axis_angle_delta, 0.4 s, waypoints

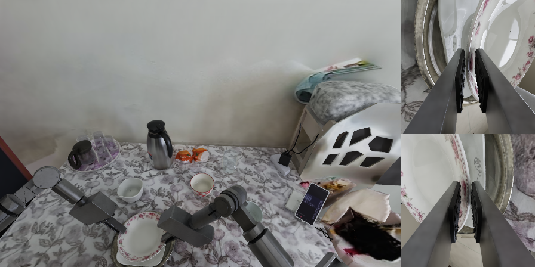R 374 125 74, 7 60 -80, -14 -79 -60, 9. L 406 298 74, -16 -60 -78, -12 -78 62, 9. Base. Camera 56 1 798, 80 0 -61, 0 -100 0

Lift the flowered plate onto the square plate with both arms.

right position: 0.0 0.2 -0.6; rotation: -0.63 0.77 -0.07 0.1; gripper: 0.2
left position: 0.0 0.2 -0.6; rotation: 0.71 0.26 -0.65 0.4; gripper: 0.2
base: 0.0 0.0 0.0
